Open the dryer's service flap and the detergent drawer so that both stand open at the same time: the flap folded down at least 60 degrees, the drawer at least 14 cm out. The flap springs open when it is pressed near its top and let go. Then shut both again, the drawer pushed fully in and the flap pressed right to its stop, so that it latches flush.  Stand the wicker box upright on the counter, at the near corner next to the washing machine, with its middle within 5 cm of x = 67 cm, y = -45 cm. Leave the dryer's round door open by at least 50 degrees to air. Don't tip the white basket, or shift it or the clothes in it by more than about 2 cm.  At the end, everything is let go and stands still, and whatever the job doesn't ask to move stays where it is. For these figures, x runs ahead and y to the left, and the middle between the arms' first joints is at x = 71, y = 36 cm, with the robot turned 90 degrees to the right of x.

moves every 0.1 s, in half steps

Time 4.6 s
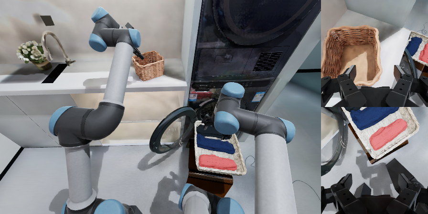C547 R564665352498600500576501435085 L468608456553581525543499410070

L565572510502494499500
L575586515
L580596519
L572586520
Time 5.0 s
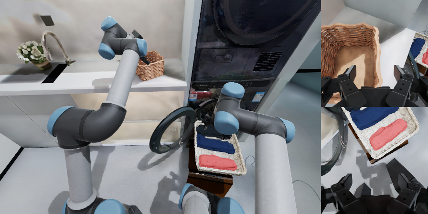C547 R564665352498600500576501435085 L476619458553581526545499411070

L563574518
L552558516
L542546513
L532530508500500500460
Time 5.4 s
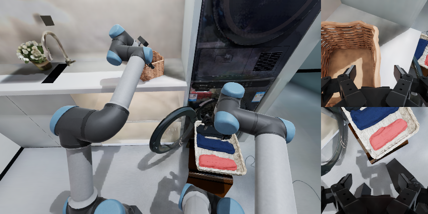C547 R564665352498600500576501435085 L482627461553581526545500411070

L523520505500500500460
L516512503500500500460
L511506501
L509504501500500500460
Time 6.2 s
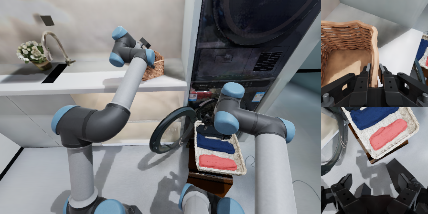C547 R564665352498600500576501435085 L484629461552581527545500411014

L502500499500500500486
L499500498500500500486
L499500498500500500486
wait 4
L499490496
L498480494
L499462490
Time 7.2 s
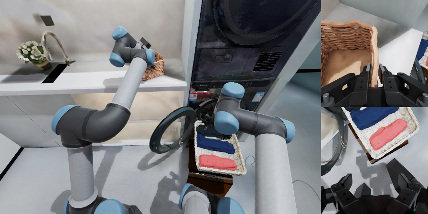C547 R564665352498600500576501435085 L485628461552581527545500411014

L498444488
L499450490
L499460492
L499472496
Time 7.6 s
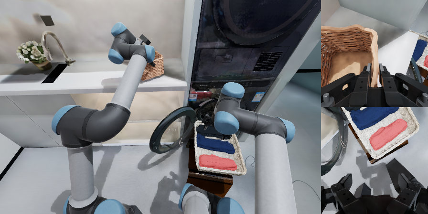C547 R564665352498600500576501435085 L485624460552581526545500411013

L499482498
L497488499
L498490501
L498492501
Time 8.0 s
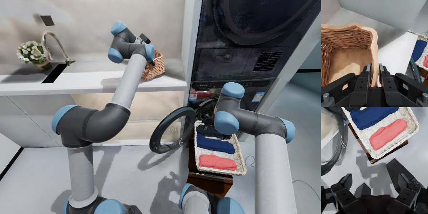C547 R564665352498600500576501435085 L485622460552581526545500411013

L498494501
hold
hold
hold
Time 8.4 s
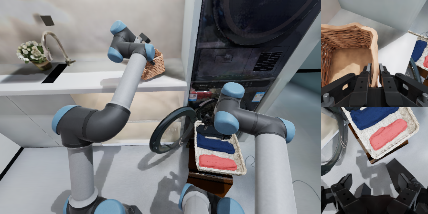C547 R564665352498600500576501435085 L485622460552581527545500411013

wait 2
L513498500
L527494499
L560486496
L588480493
L614482486
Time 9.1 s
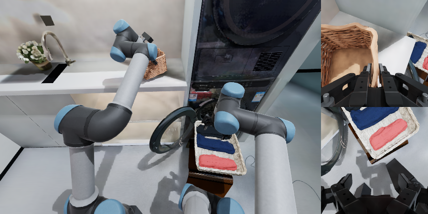C547 R564665352498600500576501435085 L490620459552581527546500411013

L631486481
L642492477
L647496473
L625512476
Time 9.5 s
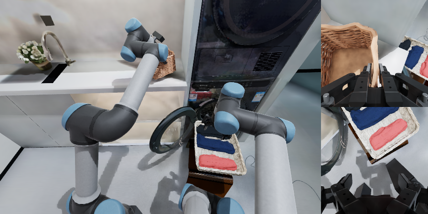C547 R564665352498600500576501435085 L506619457552581527546500411013

L601528480
L567542486
L540548488
L523546492
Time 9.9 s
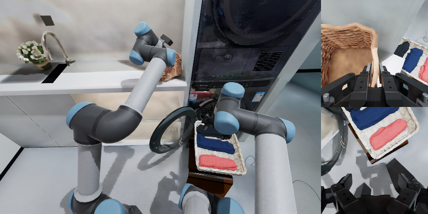C547 R564665352498600500576501435085 L515624456552581527546500411013

L511542494
L506532494
L502524495
L502516495
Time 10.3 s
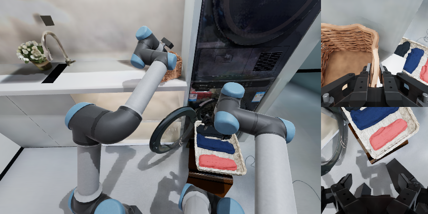C547 R564665352498600500576501435085 L516627455553581527545501411014

L501510496
L501508496
L501506496
L501506496
L501506496
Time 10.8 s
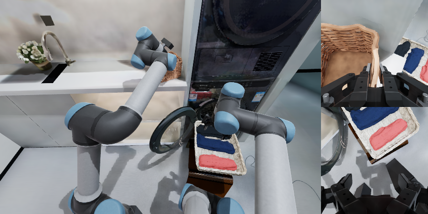C547 R564665352498600500576501435085 L516628455553581527545501411014

R503488516510504505460 L501506496498500501536
R507478532518508509460 L501506496498500501536
R514450567540516518460 L501506496498500501536
R523426598558522527490 L501506496498500501536
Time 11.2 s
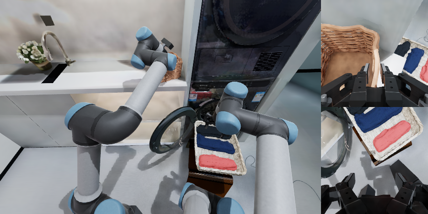C547 R565664354496600504575506434075 L516628455553581527545501411021

R529402628575530534460 L490488491498500501529
R536384648588534540460 L478468484498500501515
R541372662595538544460 L455428473
R542364667600538544460 L430390463
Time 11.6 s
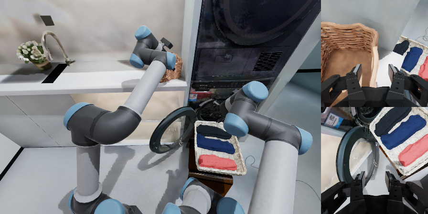C547 R568651372482589541560543433032 L514626454552581526545499411050

R546354679602540545462 L409372444502500499535
R550346688602540545475 L393364427502500499535
R548352689600538546489 L381380405502500499535
R537386644577528535495 L406412422502500499535
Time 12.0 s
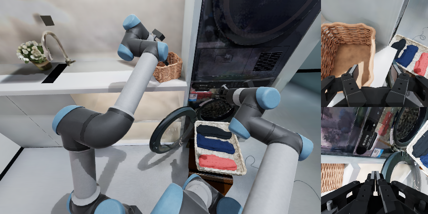C547 R574633395479560577539578450002 L502612446552581526545499411068

R532398637575526534500 L401428409502500499524
R522426600556518527500 L428454432502500499510
R523428610560522528500 L436464437
R523426623566524532500 L442472442
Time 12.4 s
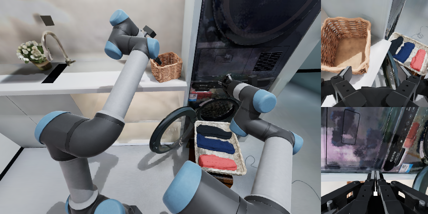C547 R578623408481537591526591468001 L494606438552581526545499411085

R526428637569526534499 L458478457
R526428645570526533499 L471484470
R527430658568524532499 L481488481
R527434666565522530499 L490492489
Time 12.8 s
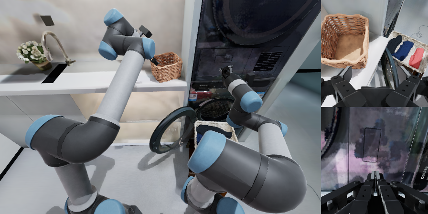C547 R582614427490506599509599495001 L489604433552581526545500411085

R523446647555518525499 L494494494
R519456624545514521499 L494494496
R512472585530510513499 L497494497
R507482551518506509499 L497496499
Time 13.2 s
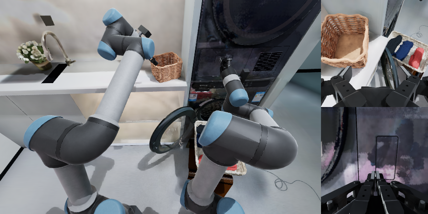C547 R585609442497487599501599513001 L489604433552581526545500411085

R503490527510502505499
R501494515
R500496506
R499498504
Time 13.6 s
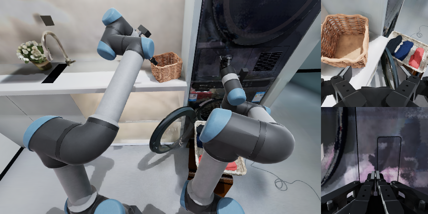C547 R585608445498483599499599517001 L488603432552581526545500411085

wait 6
R498500501
R499500503
R498500505
R498498505
R496498508
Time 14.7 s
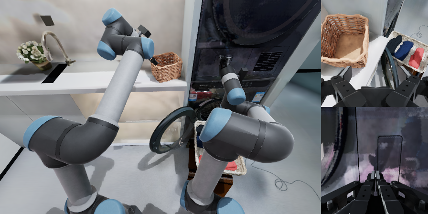C547 R585607446498482598499598518001 L488603432552581526545500411085

R496498508
R496500508
R496500508
R496500508
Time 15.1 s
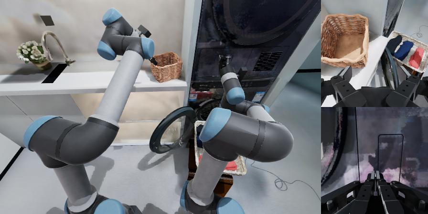C547 R584607447498482598499598518001 L488603433552581526545500411085

R499500509
R499500509
R499500509
R499500509
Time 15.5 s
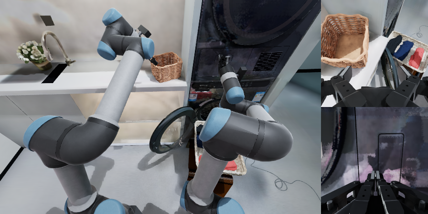C547 R584607447498482598499598518001 L488603433552581526545500411085

R499500509
R499500509
R499500509
R500500506
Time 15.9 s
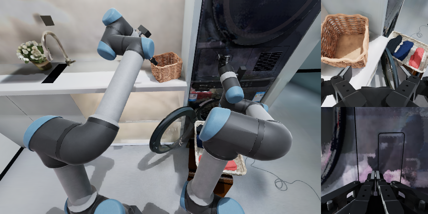C547 R584607448498482598499598518001 L488603433552581526545500411085

R500500506
R501500508
R500502506
R501502508
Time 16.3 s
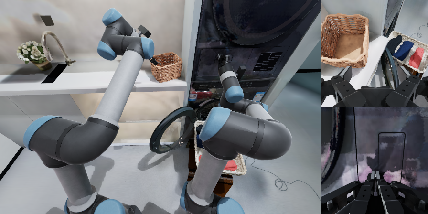C547 R584607449498482598499598518001 L488603433552581526545500411085

R501502508
R500502506
R500502506
R500502506
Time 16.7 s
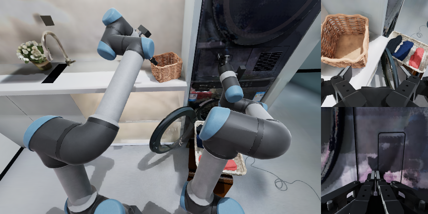C547 R584607450498482598499598518001 L488603433552581526545500411085

R500500500
hold
R499500498
R501500496
R500500494
R500500494
R500500494
R501498485
R501498478
R502498480
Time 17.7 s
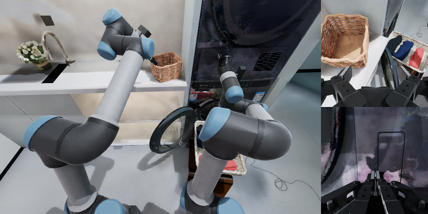C547 R584607448498483598499598517001 L488603433552581526545500411085

R501498485
R501498489
R502498493
R501496496
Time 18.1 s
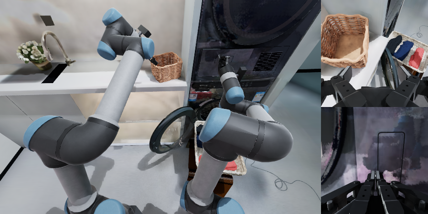C547 R584607447498483598499599517001 L488603433552581526545500411085

R501496497
hold
hold
R499508485
R498518469
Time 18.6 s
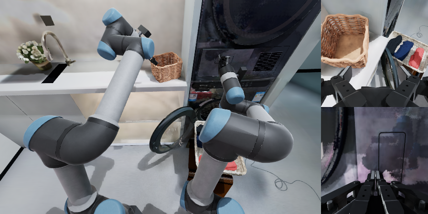C547 R584607446498483598499598517001 L488603433552581526545500411085

R495540436
R494562407
R489592388
R485616376
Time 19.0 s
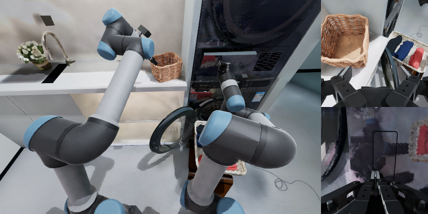C547 R583613436498482598499598518001 L488603433552581526545500411085

R480644380
R476664386
R472676412502500499540
R468684437504500501540
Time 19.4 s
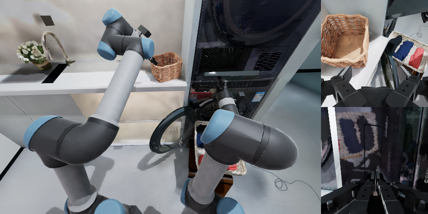C547 R581631423498482598500598518001 L488603433552581526545500411085

R468684479506500500540
R465680514511500501540
R463664559511500501540
R462652593511500501534
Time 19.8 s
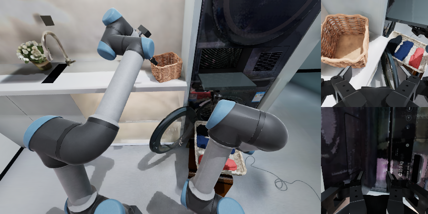C547 R577652423498478597500597522041 L488603433552581526545500411085

R464624622506500500520
R466604643504500501519
R471578631502500499513
R476558614
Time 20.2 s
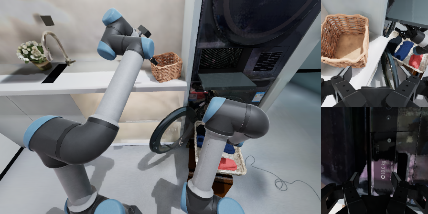C547 R574664438499475597500597525060 L488603433552581526545500411085

R482540578
R488526551
R491518529
R494514515
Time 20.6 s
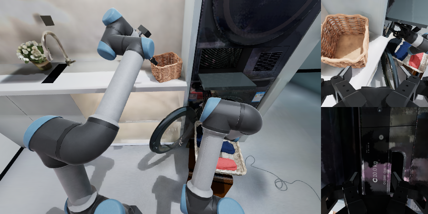C547 R572667445499475597500597525060 L488603433552581526545500411085

R495512510
R496510506
R498510505
R497506503
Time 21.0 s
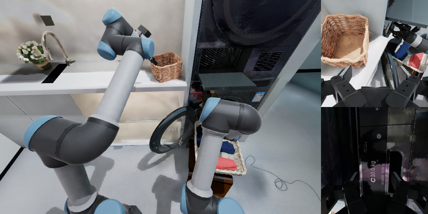C547 R572668446498475597500597525060 L488603433552581526545500411085

R498504501
hold
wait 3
R501498510
R502498518
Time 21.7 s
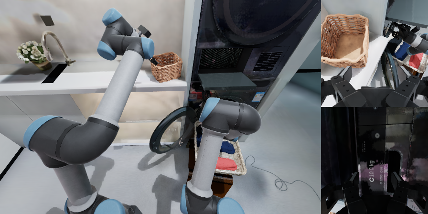C547 R572668447498475597500597525060 L488603433552581526545500411085

R501496527
R501496534
R501496534
R500494532
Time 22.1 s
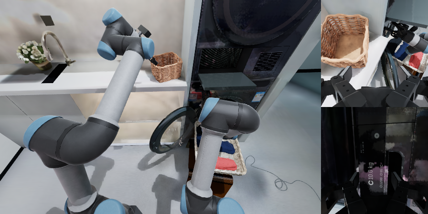C547 R572668450498475597500597525060 L488603433552581526545500411085

R500496523
R499498515
R501494508
R499490504
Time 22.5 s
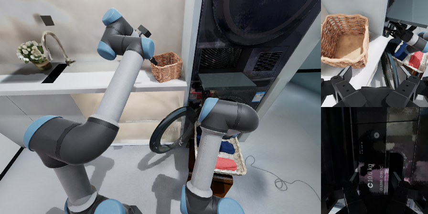C547 R572667452498475597500597525060 L488603433552581526545500411085

R501486502
R500482500
R500480500
R500482500
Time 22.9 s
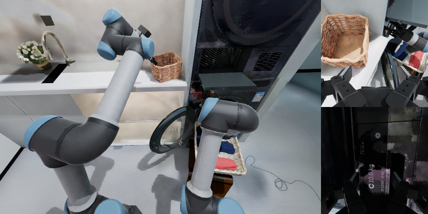C547 R572667452498476597500597524060 L488603433552581526545500411085

R499486492
R499488485
R500488458
R501488434
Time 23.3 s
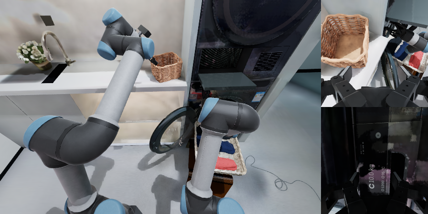C547 R572666451499476597500597524060 L488603433552581526545500411085

R502488400
R502488375
R501488356
R503488342
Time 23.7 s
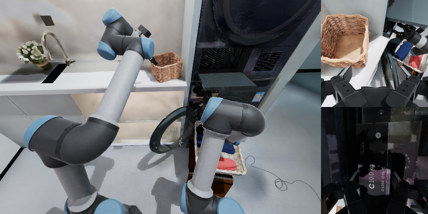C547 R572666437499476597500597524060 L488603433552581526545500411085

R502490345
R501490349
R501490373
R501492392
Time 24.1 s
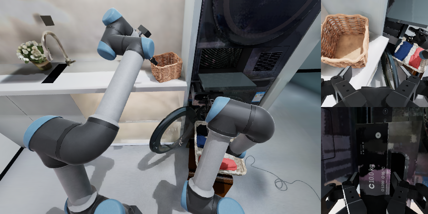C547 R572666420499476597500597524060 L488603433552581526545500411085

R500498420
R501502441
R500504456
R501502466
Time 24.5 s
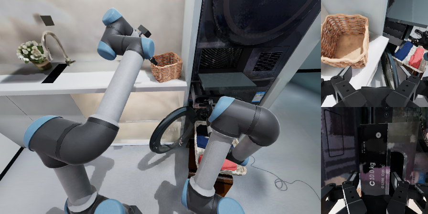C547 R572667412498476597500597524060 L488603433552581526545500411085

R501502472
R502502476
R503502478
R501500478
